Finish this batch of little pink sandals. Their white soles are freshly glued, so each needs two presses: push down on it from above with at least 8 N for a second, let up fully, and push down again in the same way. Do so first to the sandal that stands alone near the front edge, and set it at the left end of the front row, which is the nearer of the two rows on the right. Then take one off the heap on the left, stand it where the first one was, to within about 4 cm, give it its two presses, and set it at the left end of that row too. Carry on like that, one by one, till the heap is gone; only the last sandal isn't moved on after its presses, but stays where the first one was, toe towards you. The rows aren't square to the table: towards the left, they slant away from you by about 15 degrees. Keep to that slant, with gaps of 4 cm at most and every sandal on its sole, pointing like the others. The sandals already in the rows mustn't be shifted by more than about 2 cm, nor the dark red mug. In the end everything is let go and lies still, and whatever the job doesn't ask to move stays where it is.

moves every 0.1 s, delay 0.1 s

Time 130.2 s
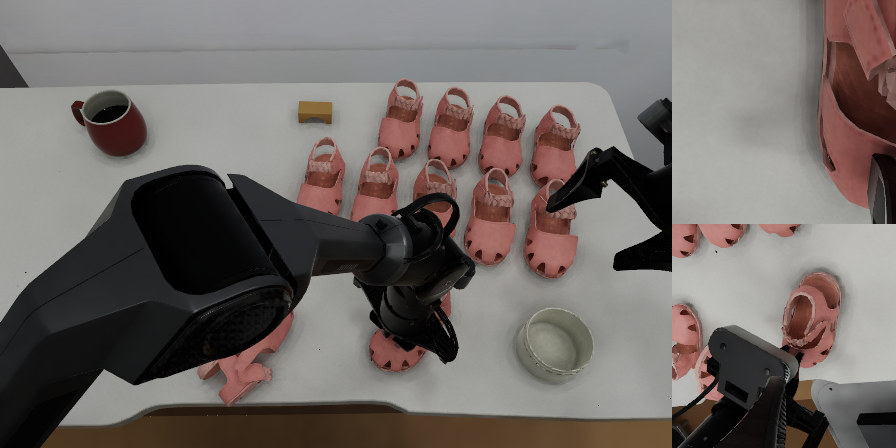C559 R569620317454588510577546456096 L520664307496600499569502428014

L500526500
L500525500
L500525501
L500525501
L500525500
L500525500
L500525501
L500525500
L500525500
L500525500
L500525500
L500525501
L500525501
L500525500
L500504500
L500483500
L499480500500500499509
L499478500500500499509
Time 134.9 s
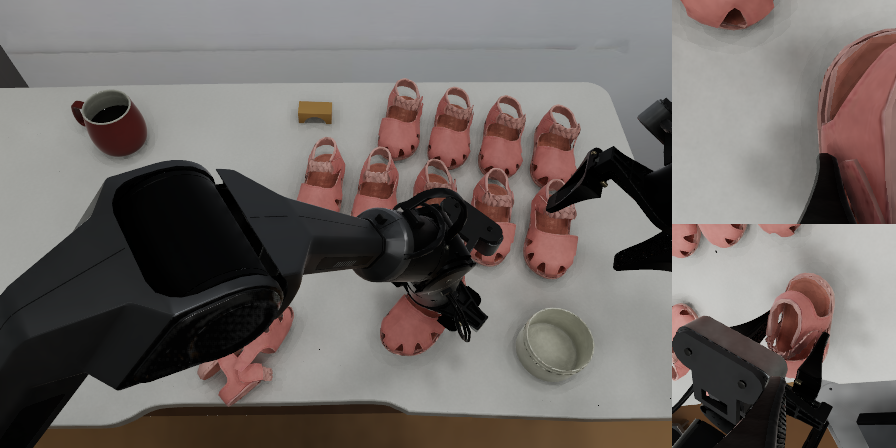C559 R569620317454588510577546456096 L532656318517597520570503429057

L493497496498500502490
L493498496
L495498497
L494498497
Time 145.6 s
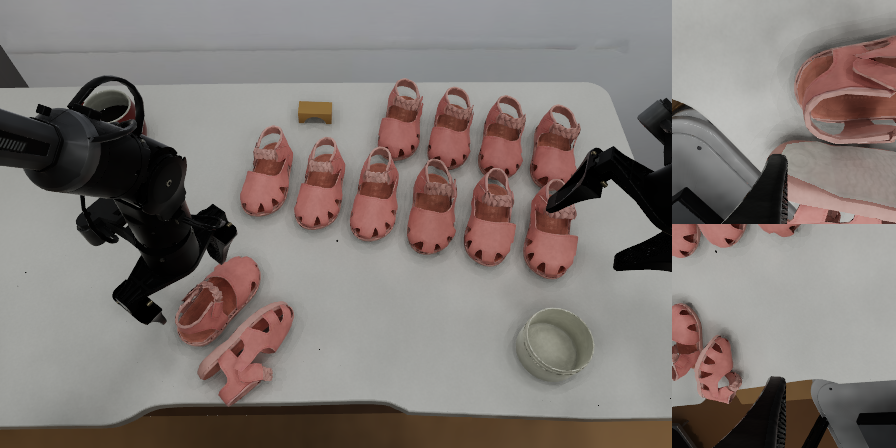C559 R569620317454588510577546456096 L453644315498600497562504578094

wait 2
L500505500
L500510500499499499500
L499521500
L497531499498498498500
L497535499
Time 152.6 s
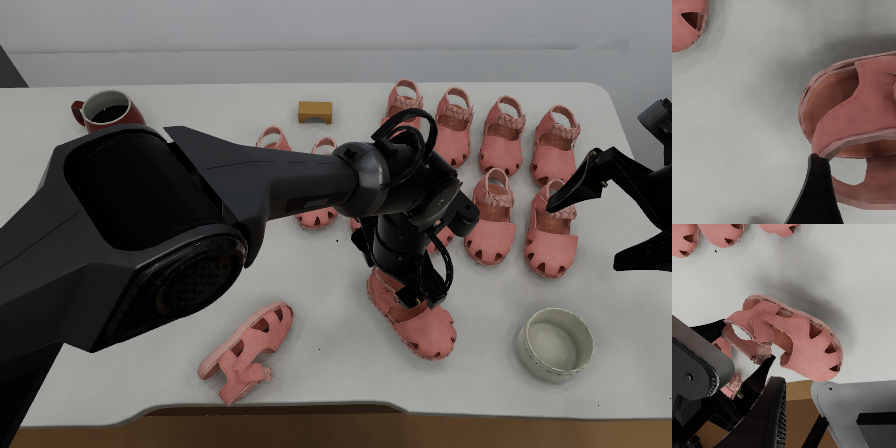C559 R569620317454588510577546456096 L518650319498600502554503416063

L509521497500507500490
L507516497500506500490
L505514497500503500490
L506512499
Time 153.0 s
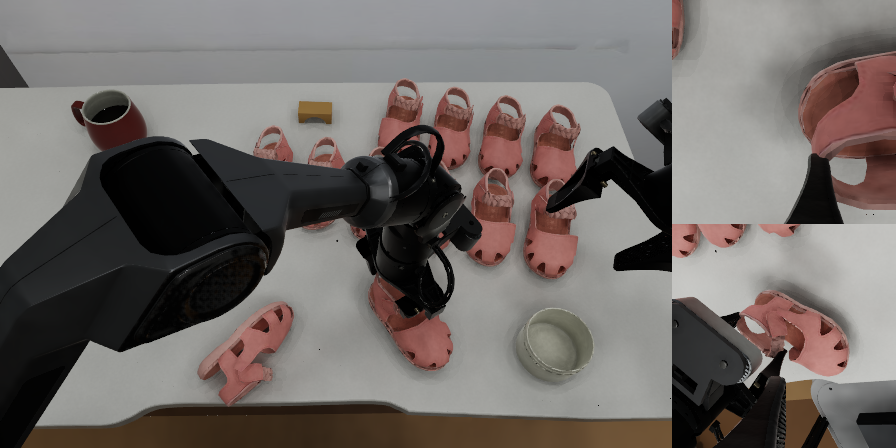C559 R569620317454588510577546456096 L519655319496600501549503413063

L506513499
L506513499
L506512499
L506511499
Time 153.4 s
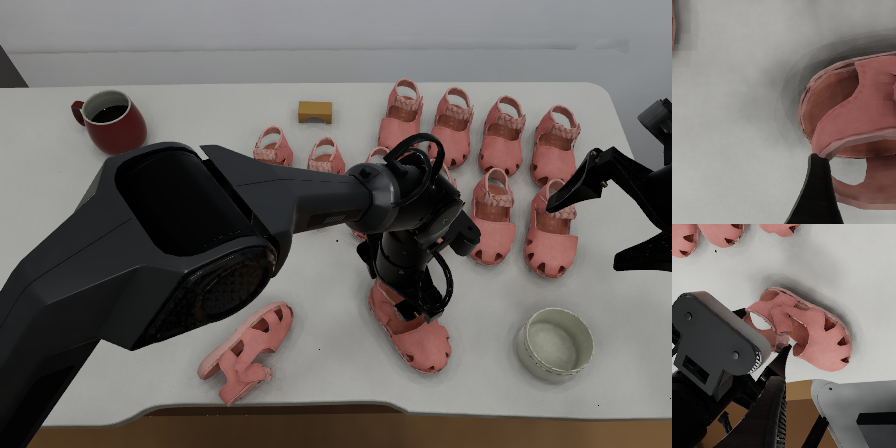C559 R569620317454588510577546456096 L519658319496600500549502413063

L505511499
L505508499
L505506499
L505505499501501499520
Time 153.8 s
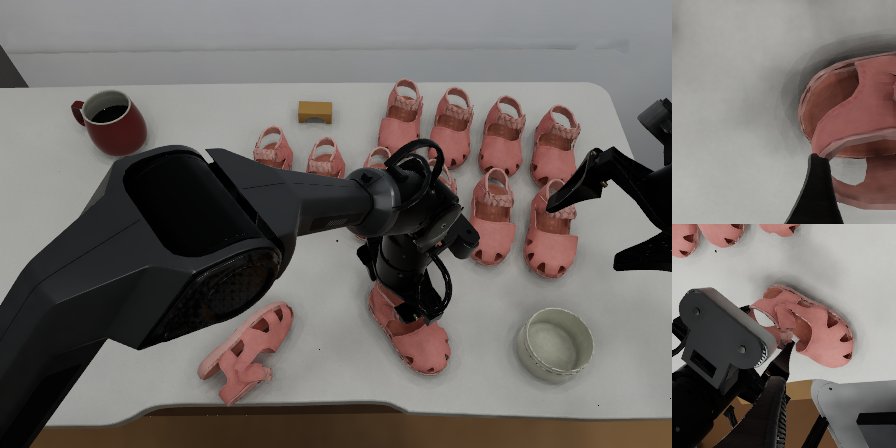C559 R569620317454588510577546456096 L519659319496600500549502413063

L505504499501501499520
L505504498501501499515
L503504498
L502503499
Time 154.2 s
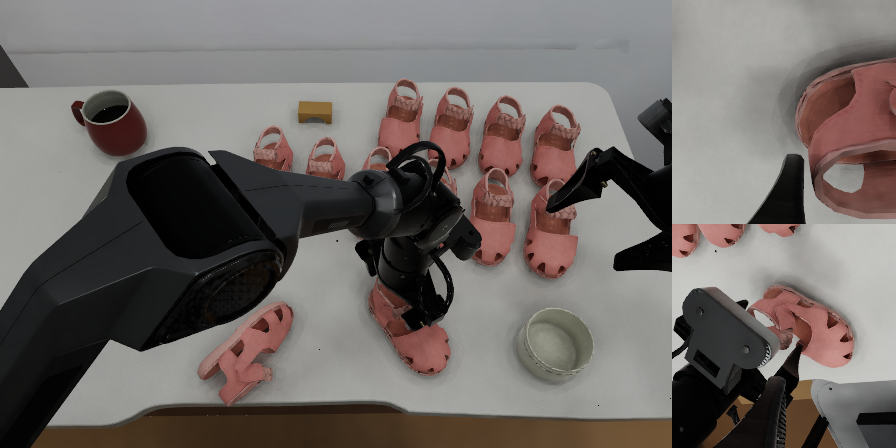C559 R569620317454588510577546456096 L520660319497600501548503412082

hold
hold
hold
hold
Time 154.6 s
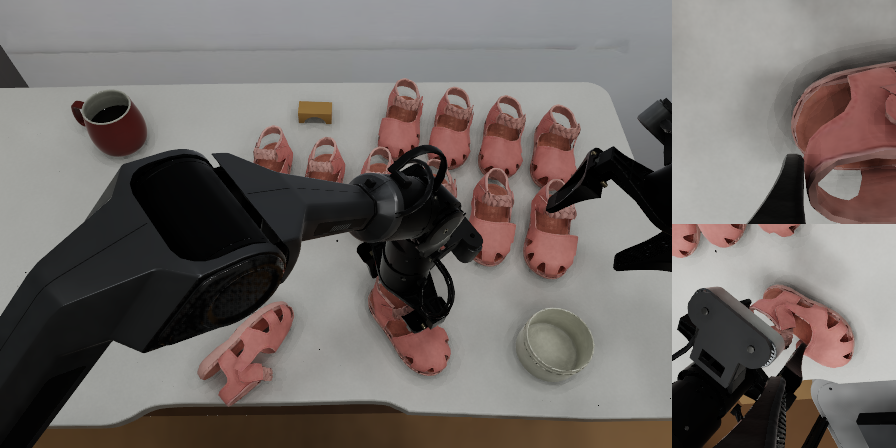C559 R569620317454588510577546456096 L521661318497600501548503412082

L499493500
L499486500
L500477498500497500500
L500468497500494500500
L499471494499487500500
L499478492498481501500
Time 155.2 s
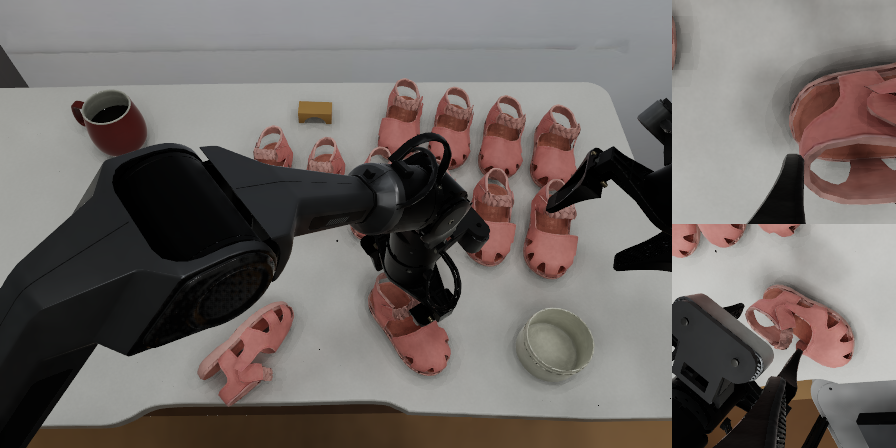C559 R569620317454588510577546456096 L522654319499600503551503414082

L499486490498477501495
L500490489498476501495
L502491491499476501489
L502491491499476500491
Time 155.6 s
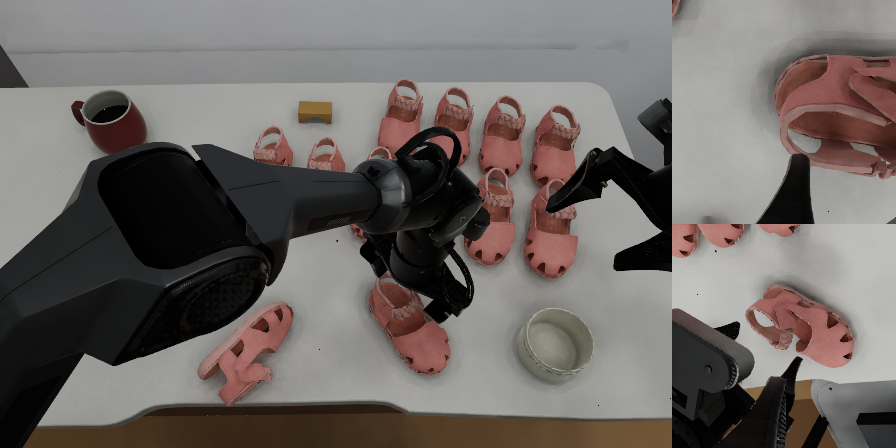C559 R569620317454588510577546456096 L523651316498600501570502428075

L502491492499475500488
L502492493499475500491
L502493492499475500487
L502493492499475500491
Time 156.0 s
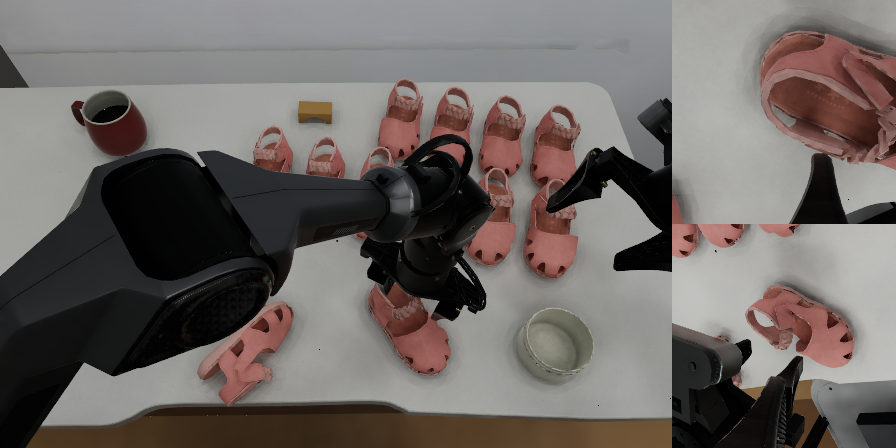C559 R569620317454588510577546456096 L524650314498600500586502450058

L503494493499475500488
L503494493499475500491
L503495493499476500487
L502498492499476501491
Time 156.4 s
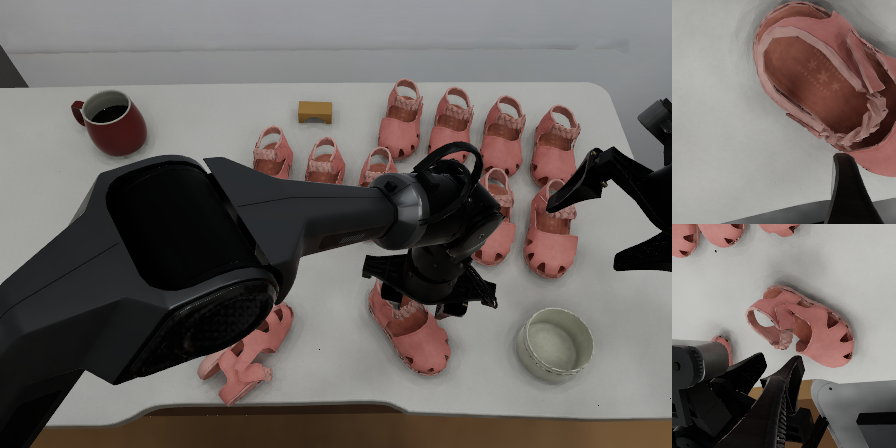C559 R569620317454588510577546456096 L525650311499600500597501475042

L502500492498476501488
L502501492498475501491
L501504492498475501488
L500505491498475501492
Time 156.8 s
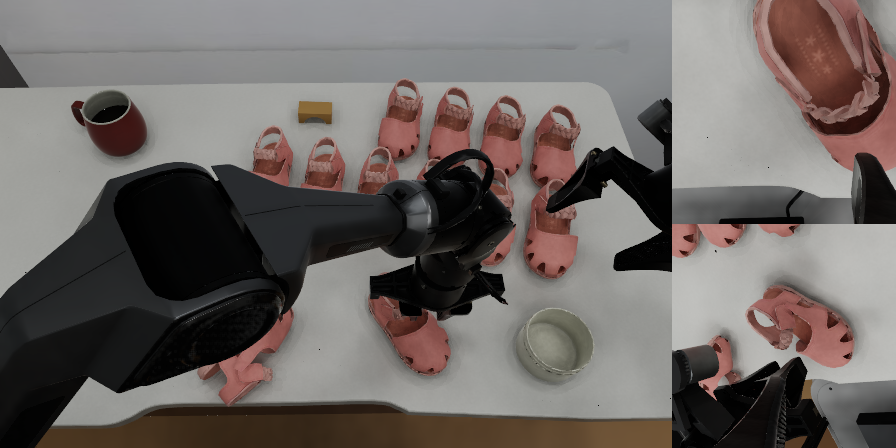C559 R569620317454588510577546456096 L527650309500600499600500501025

L501507491498475501492
L501507491498477501495
L501505494499483501500
L501505495499485501500
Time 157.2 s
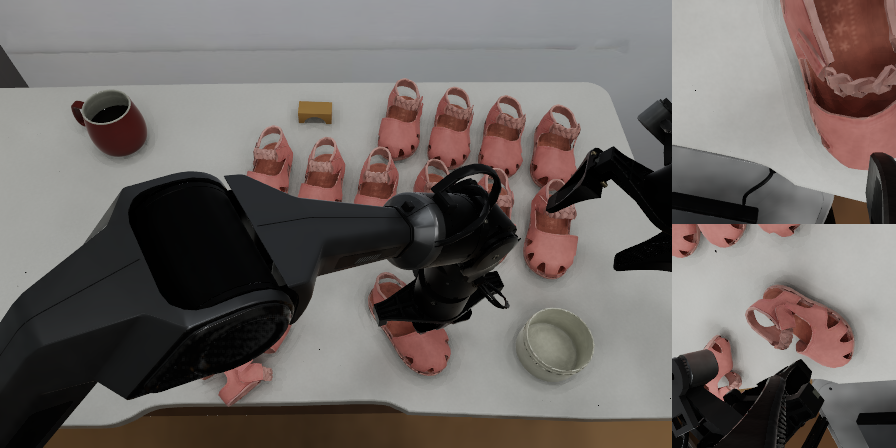C559 R569620317454588510577546456096 L527652306499600498596501526015

L502505496499486500500
L502505496499485500500
L502505496500487500500
L502505497500488500500
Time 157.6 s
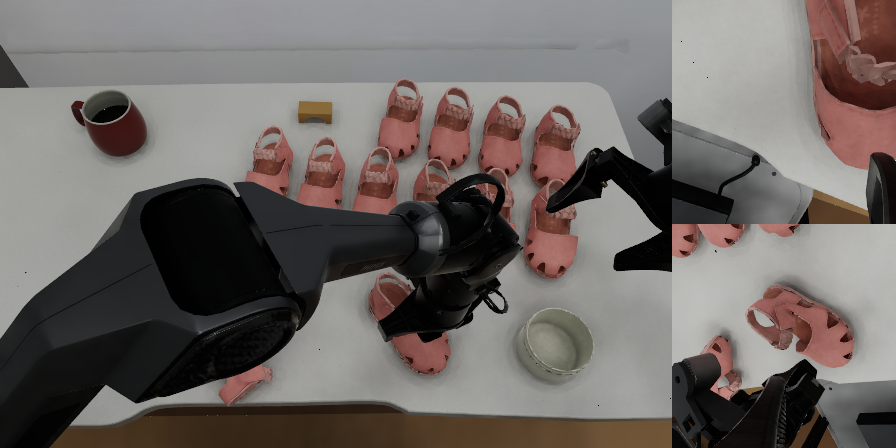C559 R569620317454588510577546456096 L527654305499600497591502541015

L502503498500493500500
L500501499500496500500
hold
hold
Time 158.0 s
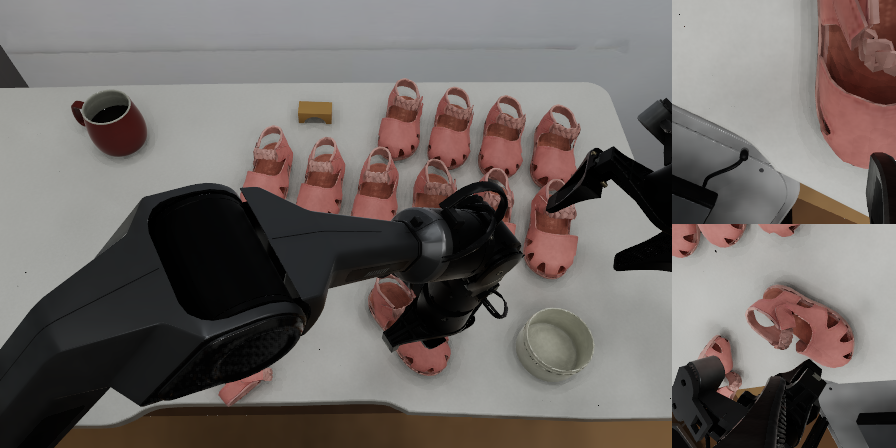C559 R569620317454588510577546456096 L528655304499600497588502547015

hold
hold
L499510503
L499521506500498500500
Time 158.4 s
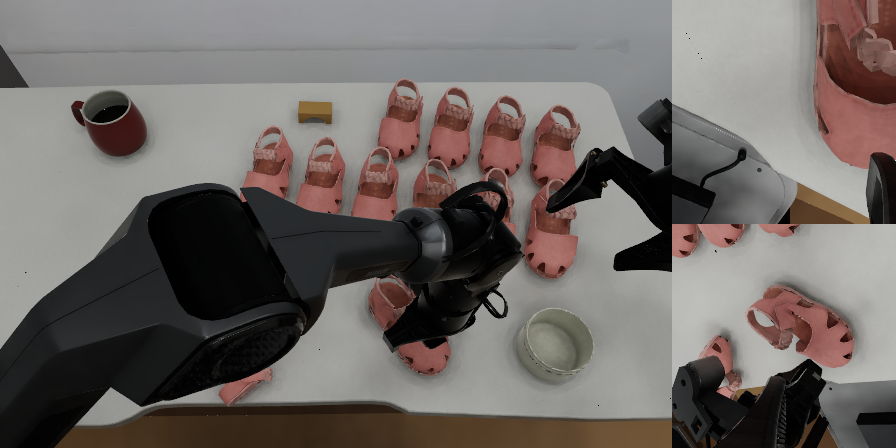C559 R569620317454588510577546456096 L528655304499600497588502548015

L499527506
L499527505
L500520504
L500516505
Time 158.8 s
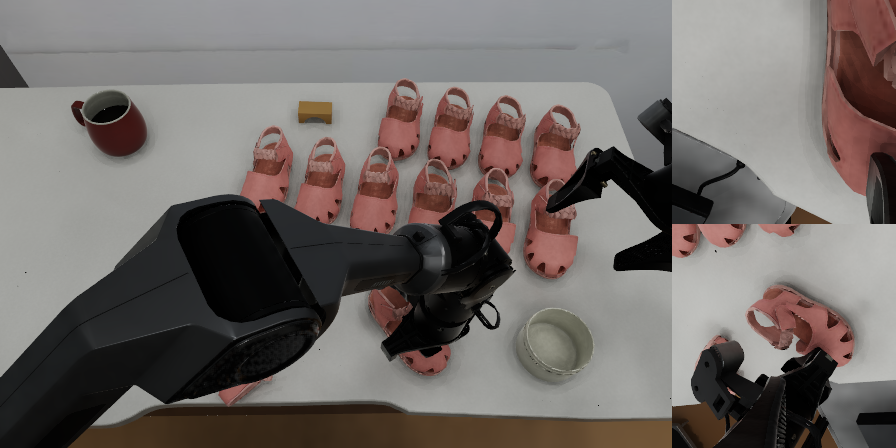C559 R569620317454588510577546456096 L528662303499600497588503548015

L500517505
L500519505
L499520504
L499522504
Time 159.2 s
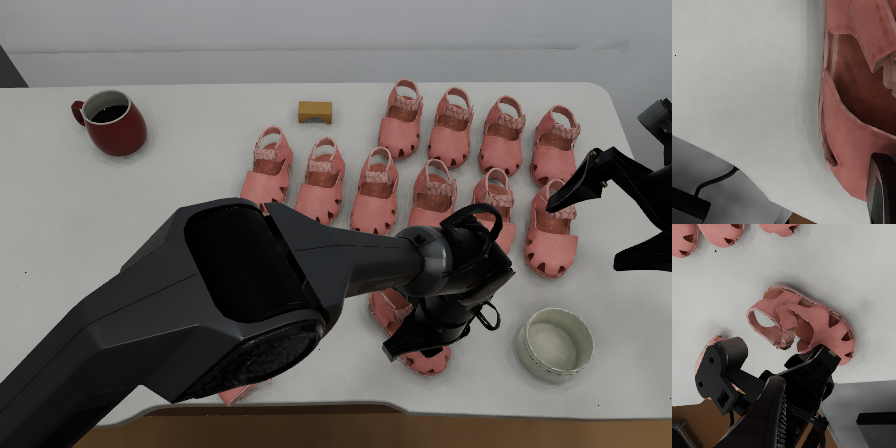C559 R569620317454588510577546456096 L528664304499600497587502548015

L499524504
L498526503
L498525503
L498524504
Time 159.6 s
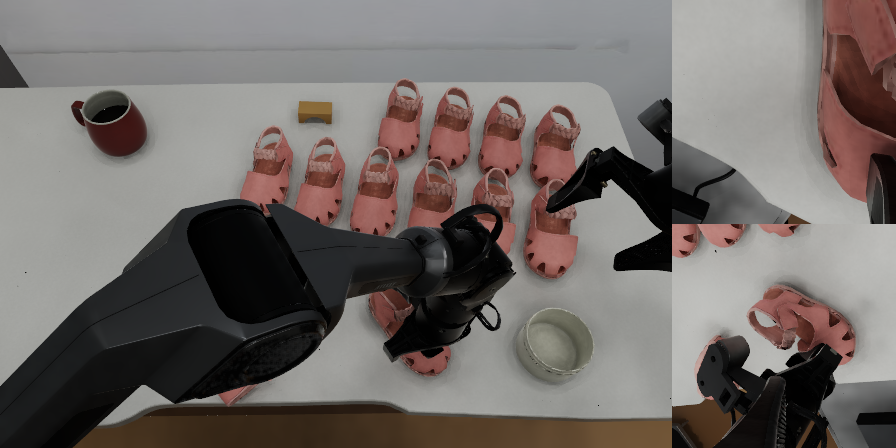C559 R569620317454588510577546456096 L528664304499600497587502549015

L498525504
L498524503
L498524503
L498524503
L498524504
L498524504
L498524503
L498524503
L498524504
L498524504
L498524504
L498524503
L498524504
L498512504
L498499503
L498489503
L497479503
L497482504
L497487504
L495505502
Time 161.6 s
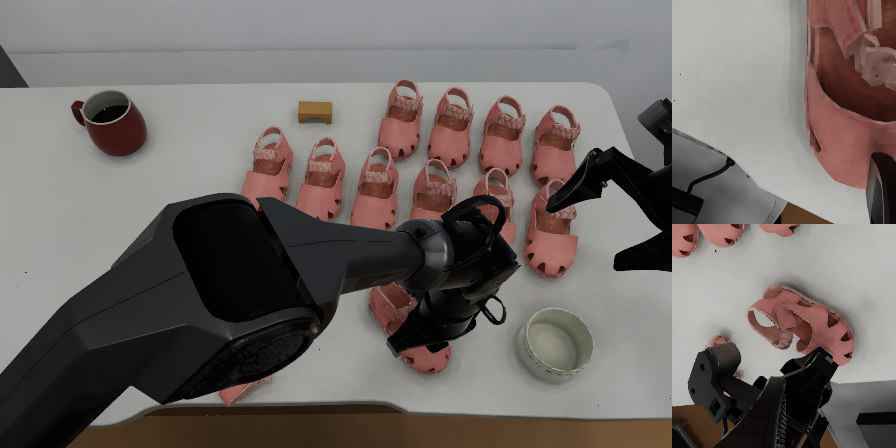C559 R569620317454588510577546456096 L530660304501600498587500549015

L493516501
L494521502
L494518502
L496516503
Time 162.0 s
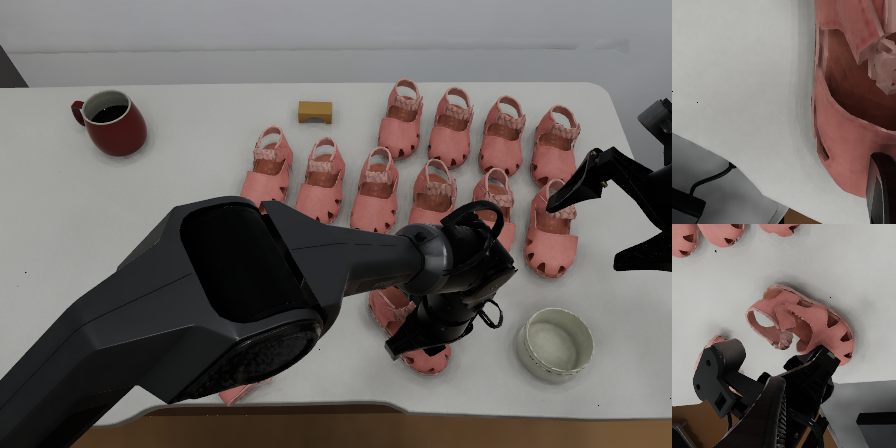C559 R569620317454588510577546456096 L529663304500600498587501549015

L496518502
L496519502
L495521502
L495523503
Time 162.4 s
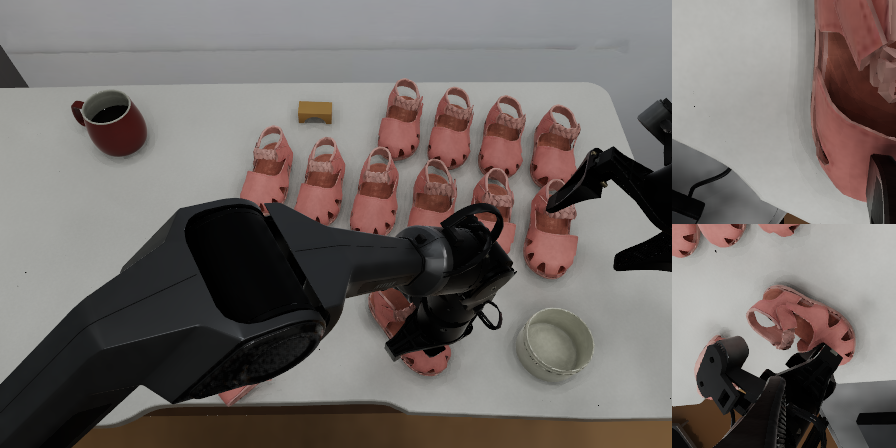C559 R569620317454588510577546456096 L529664304500600498587501549015

L495525502
L495527502
L495527502
L495527502
L495526503
L495526503
L495526503
L495526503
L495526502
L495526503
L495526503
L495526503
L495526503
L495526503
L495526503
L495526502
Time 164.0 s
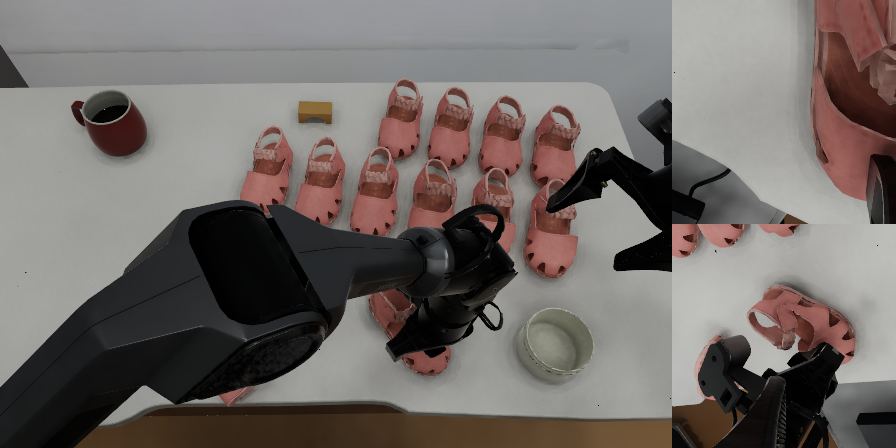C559 R569620317454588510577546456096 L529664304500600497587501549015

L495526503
L495505503
L495483503
L494480502500500501509
L494478502499500501509
L493475505501500502524
L490475507503499504520
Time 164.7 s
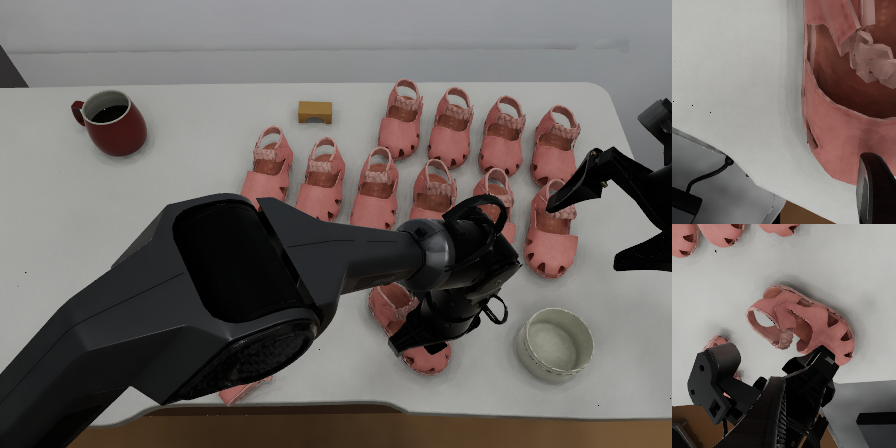C559 R569620317454588510577546456096 L530659304502600498587499549029

L485483513507498507528
L482491519510498509520
L480496523512498510529
L482497522513498510521
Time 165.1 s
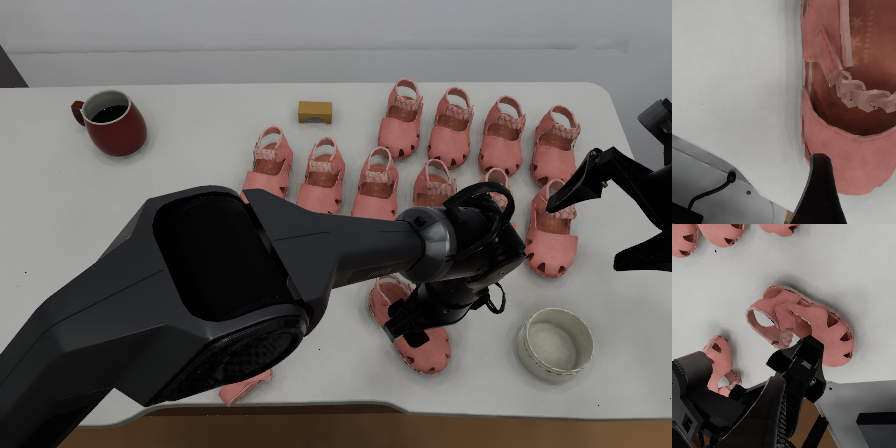C559 R569620317454588510577546456096 L527654309496600506586500550067

L485506519511498509518
L486514516509498508509
L488525512505499505500
L491531509502500503500
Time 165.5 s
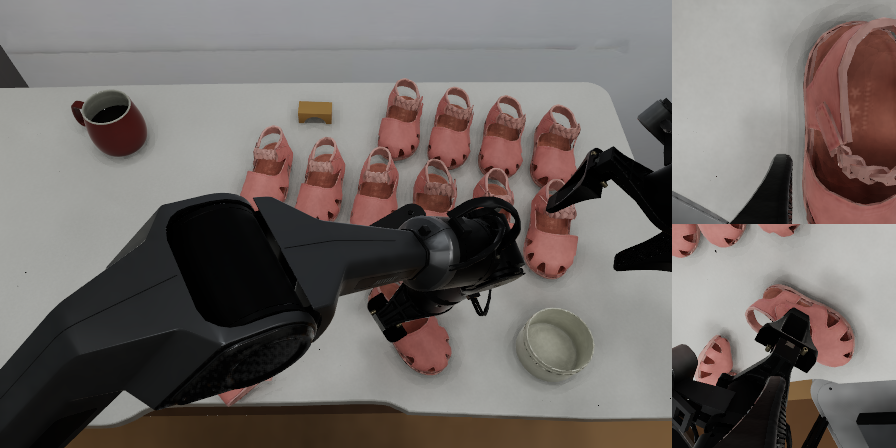C559 R569620317454588510577546456096 L522656315488598518586501552090

L495529508
L495525509
L497514508
L497507508
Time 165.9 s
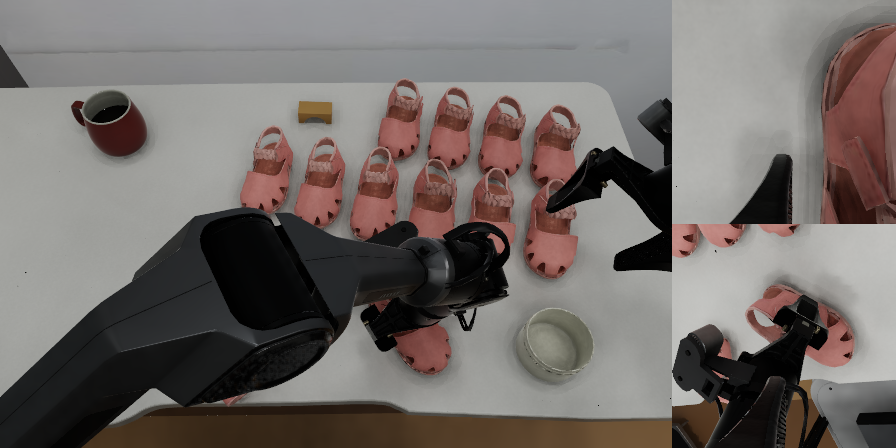C559 R569620317454588510577546456096 L521666315486597518586503550090

L498502507501499500460
L499501506501499500460
L498500506501499500460
L498501505501499500460
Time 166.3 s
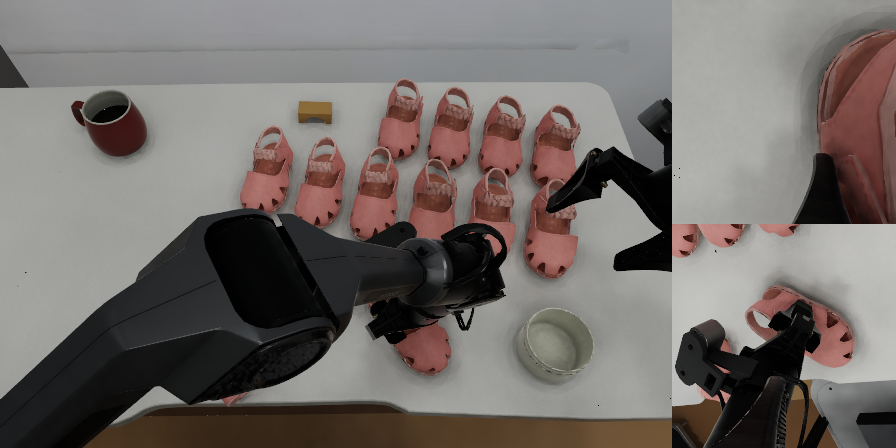C559 R569620317454588510577546456096 L521667316487597519586502551059

L497500505501499501460
L497500505501499501460
L497500504500499501460
L497496503
